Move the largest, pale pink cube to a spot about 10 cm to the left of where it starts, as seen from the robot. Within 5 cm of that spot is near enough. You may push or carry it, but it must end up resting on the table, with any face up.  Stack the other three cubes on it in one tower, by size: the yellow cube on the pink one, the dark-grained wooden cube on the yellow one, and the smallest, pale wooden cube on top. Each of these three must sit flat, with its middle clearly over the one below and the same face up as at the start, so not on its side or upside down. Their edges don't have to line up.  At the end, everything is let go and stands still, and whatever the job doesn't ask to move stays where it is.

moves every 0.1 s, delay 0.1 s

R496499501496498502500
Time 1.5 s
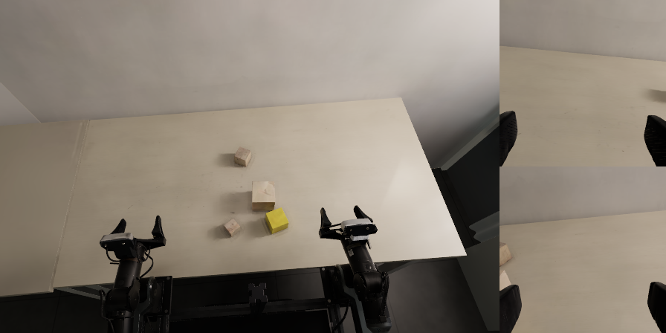C560 R567710332488524596599508511100 L420708323495523597599492507100

R493497501492497503500
R483493506482494506500
R475488510475491509500
R465488517470491509500
R460490522467493507500
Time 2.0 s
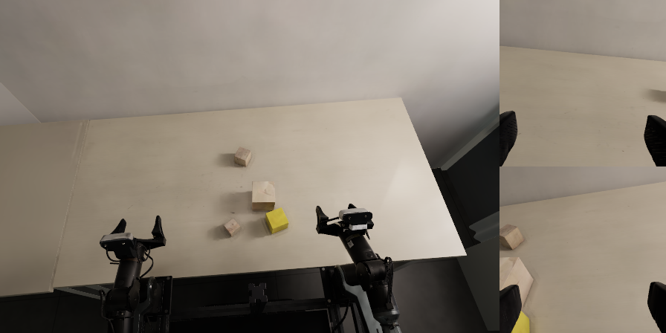C560 R562709334479544587597518514100 L420708323495523597599492507100

R454498527467497502500
R452503531468500497500
R446512532472503492500
R441520531475503489500
R436529525480504486500
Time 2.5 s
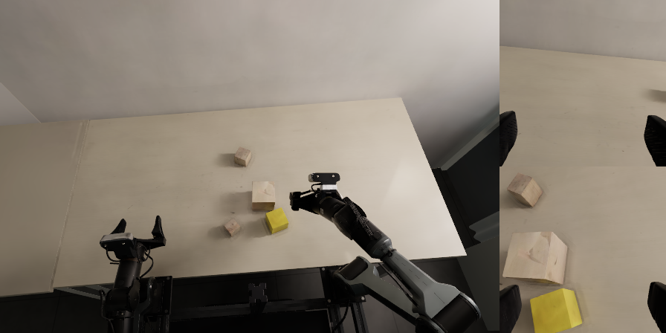C560 R541710343477579557597522509100 L420708323495523597599492507100

R436534521484505484500
R444534514490505485500
R453530510494505487500
R468522506498503491500
R479515504499502493500
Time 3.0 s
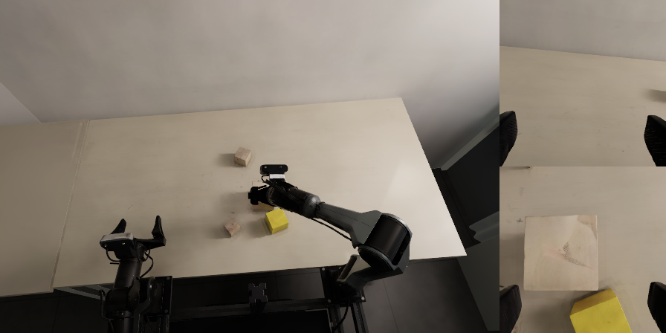C560 R517725349497591541600503501100 L420708323495523597599492507100

R490506503501501496500
R496501502501501497500
R499499502
R499498502
R499498502
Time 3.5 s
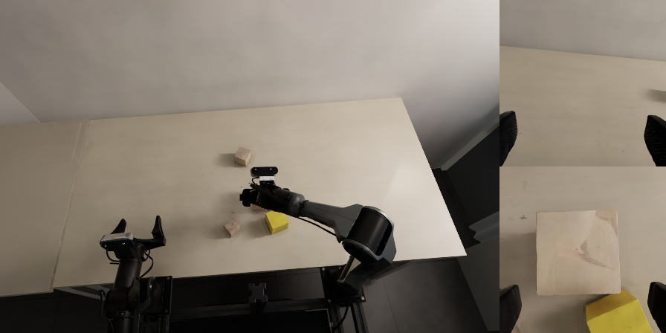C560 R513728349501592540600500500100 L420708323495523597599492507100

R499498502
R500498502
R500498502
R500499502
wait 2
R499499501
R499499501
hold
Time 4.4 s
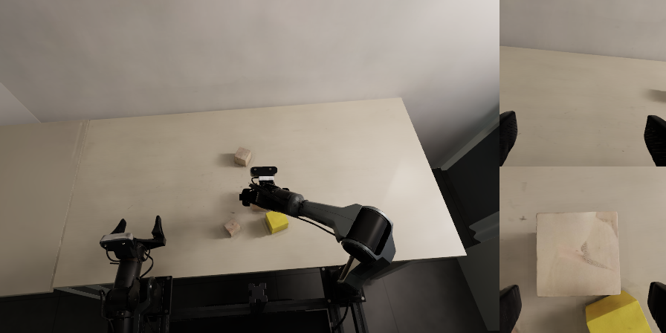C560 R513728349501591541600499500100 L420708323495523597599492507100

hold
hold
R498506507
R497514513
R497526518
R497534522
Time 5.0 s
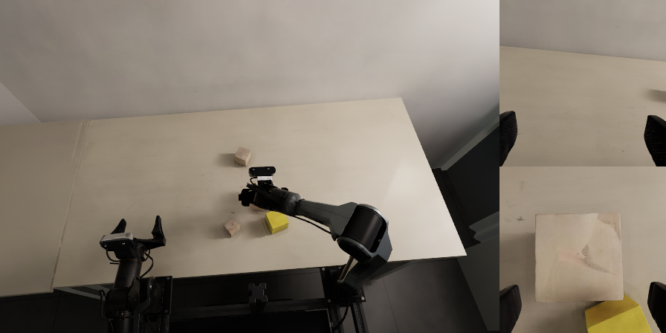C560 R513729350503591540600497500100 L420708323495523597599492507100

R497533521
R498530517
R500522511
R502517506
R502510503
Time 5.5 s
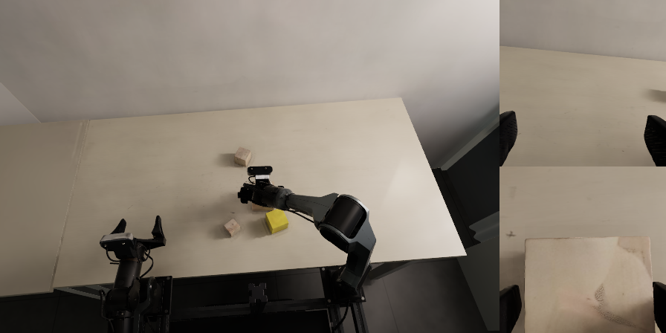C560 R511741358503591541600497500100 L420708323495523597599492507100

R502506501
R502504500499500501464
R502503499499500501464
R502503499499499501477
R502503499499500501485
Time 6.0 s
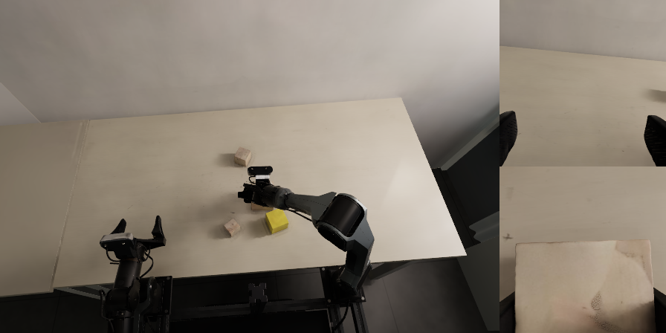C560 R511743359503591541600497500079 L420708323495523597599492507100

R502503499499500501485
R502503499499500501485
R501495499
R501486499
R487479501
R472472504
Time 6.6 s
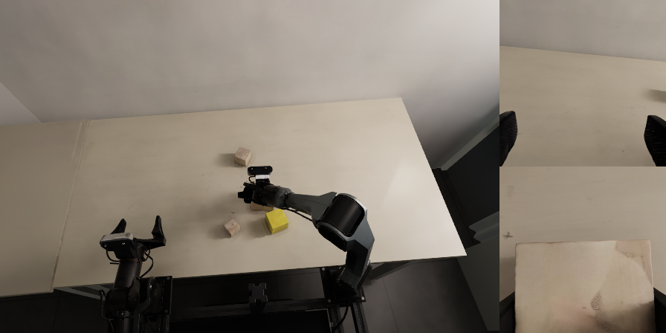C560 R511742358503592540600497500079 L420708323495523597599492507100

R451474509
R436483509
R443496507
R454503505
R475513502
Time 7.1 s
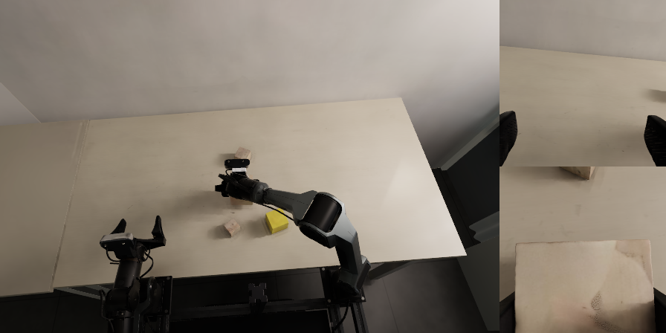C560 R491737361502591541600497501079 L420708323495523597599492507100

R489519501
R497517501
R498513502
R497506502
R499506501
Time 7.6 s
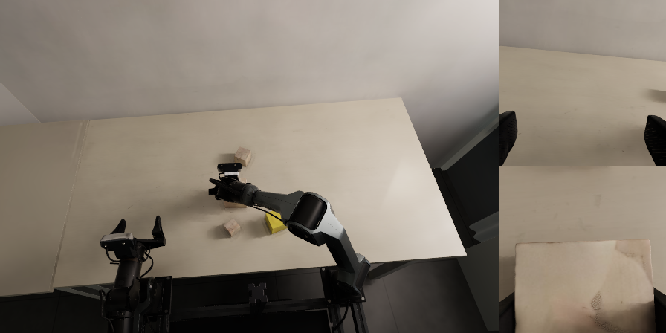C560 R487742361503592540600496500079 L420708323495523597599492507100

R500505500
R501505499
R501505499
R501505499
R501505499
R501505499
R501505499
R501505499500499500521
R501505499500499500521
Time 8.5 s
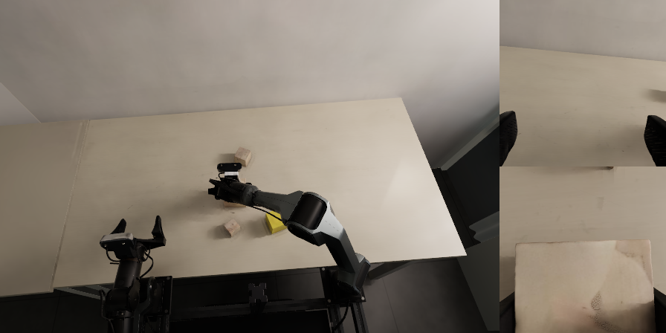C560 R487743362503591541600497500081 L420708323495523597599492507100

R501504499500500500515
hold
hold
hold
hold
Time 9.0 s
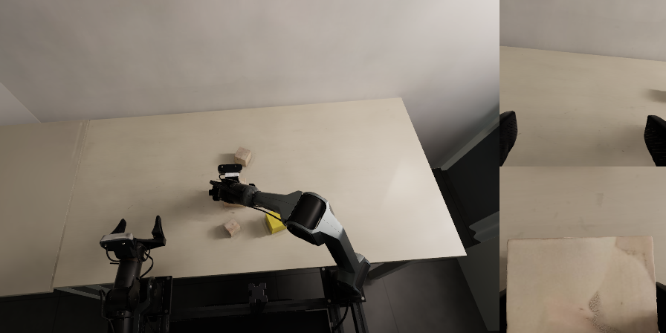C560 R487744361503591541600497500098 L420708323495523597599492507100

R499489495
R499479491
R500467486
R501458481
R512463474499498501500
R523471470499497501500
R542483461499490500500
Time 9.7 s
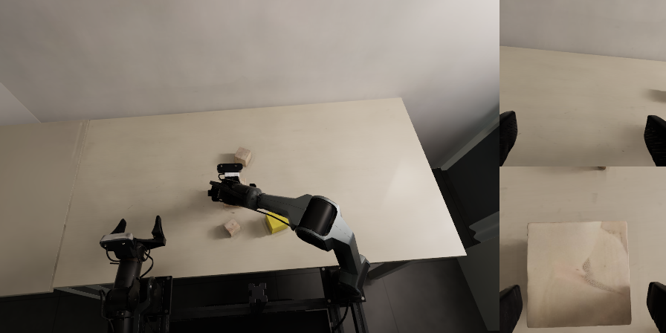C560 R489733356502591541600498501098 L420708323495523597599492507100

R555492454499485500500
R561497451500479501500
R562498452501476502500
R554499458501478502500
R546500464501482502500
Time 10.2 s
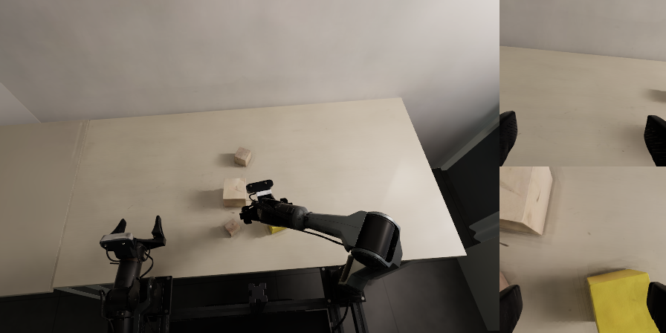C560 R514731337494592539597497523098 L420708323495523597599492507100

R531500475501488502500
R520500483501493502500
R509499492500497502500
R503498496
R499497499
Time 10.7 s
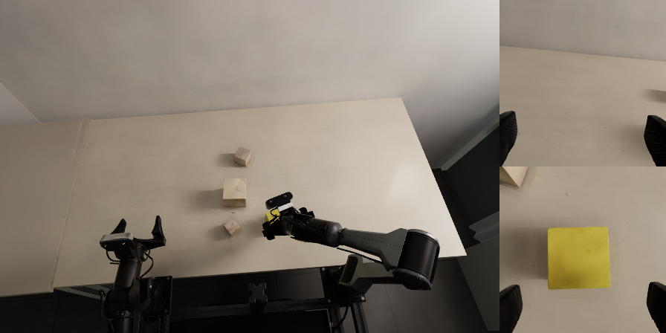C560 R526732329488592538593497536098 L420708323495523597599492507100

R499497499
R499498500
R499498500
R499498500
R499498499
R499498499
R499498500
R499498499
R499498499
R499498500
R499498499
R499498499
R499498499
R499498500
R499498500
hold
R499498500
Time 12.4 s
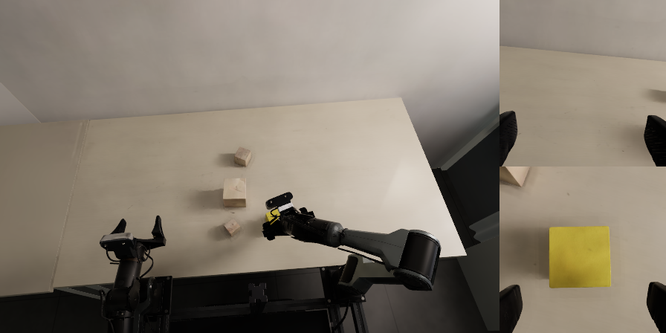C560 R526732329488592538593497537098 L420708323495523597599492507100

R499498500
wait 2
R497507505
R494516509
R492529514
R493538517
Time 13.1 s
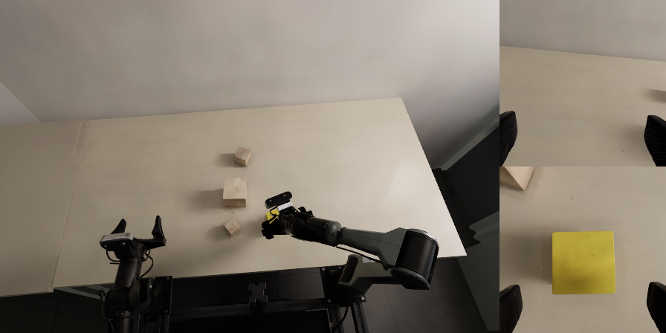C560 R525734330486591538593499537098 L420708323495523597599492507100

R494537516
R495532513
R497523509
R499516506
R501510503500500499460
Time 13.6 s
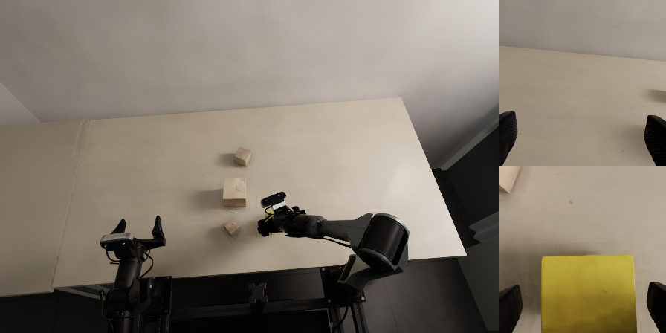C560 R522745335486591538593499537098 L420708323495523597599492507100

R502507501500500499460
R502505500500500499460
R502504500499500499477
R502504500499500499487
R502504499499500498488
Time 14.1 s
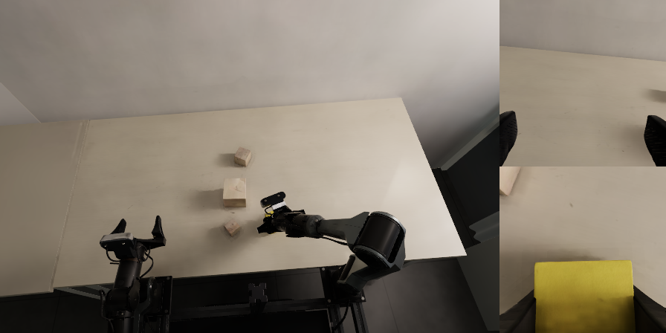C560 R522746336485591539593500537057 L420708323495523597599492507100

R502504499499500498488
R502499499
R502493499
R500475501
R497457504
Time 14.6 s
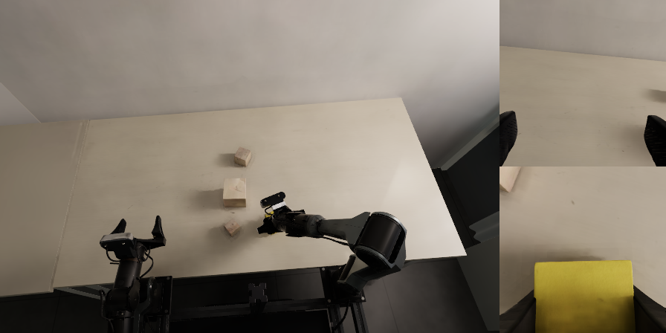C560 R522745336485591538593500538057 L420708323495523597599492507100

R487445511
R480443516
R466451527
R456459534
R447476541
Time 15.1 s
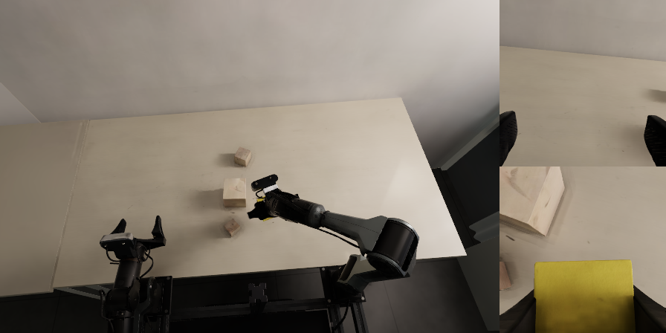C560 R512725343484591539593500537057 L420708323495523597599492507100

R444488543
R449499539
R456504535
R470506524
R480506517
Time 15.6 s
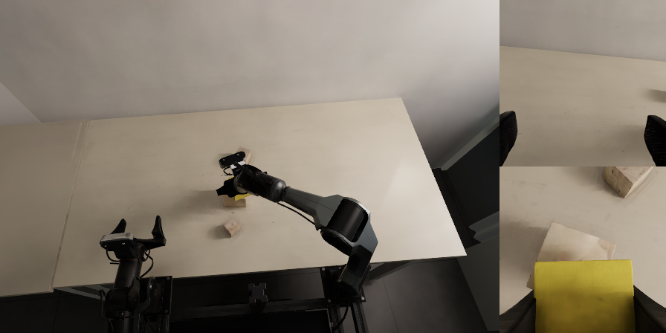C560 R491721357485591538593500538057 L420708323495523597599492507100

R491504508
R497502504
hold
hold
hold
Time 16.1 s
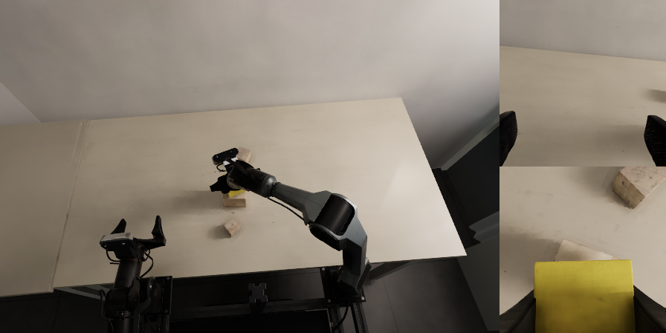C560 R486722361486591538593499538057 L420708323495523597599492507100

R500506502
R499510503
R499514503
R499515502
R498513502
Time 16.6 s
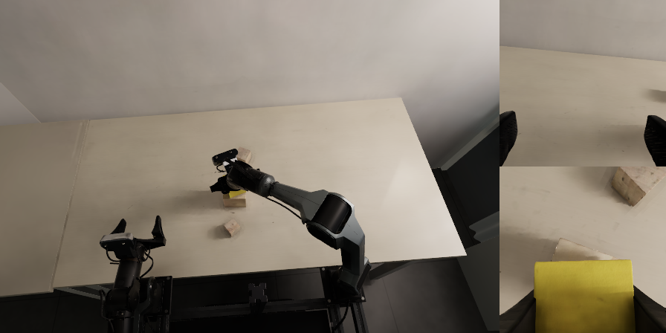C560 R486724361487592537593498537057 L420708323495523597599492507100

R499511501
R500508501
R501507501
R501507500500500500530
R501507500500500499530
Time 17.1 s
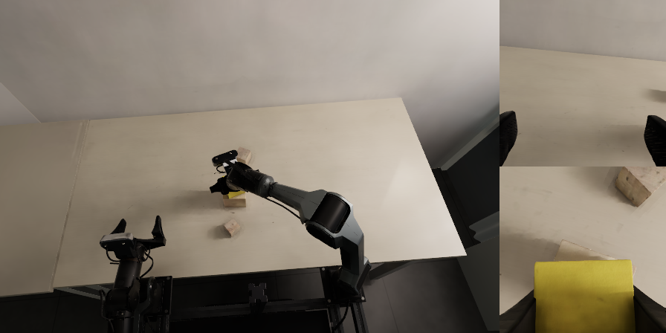C560 R486726362486592537593499537061 L420708323495523597599492507100

R502506500500500499521
R501505500
R501504500
R501504500
R501504500
R502495497
R503486493
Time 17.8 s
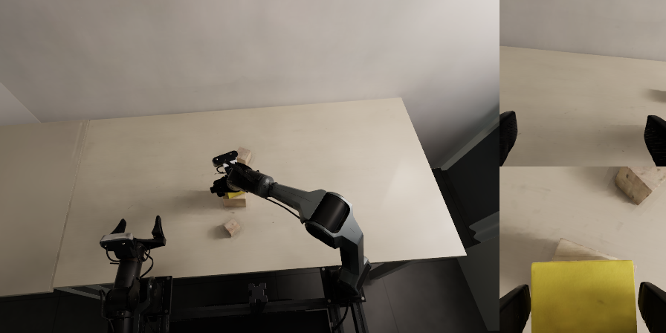C560 R486727362487592537593499537085 L420708323495523597599492507100

R505472488
R507459483
R509453492501498501500
R509452503501495502500
R512458521501489502500
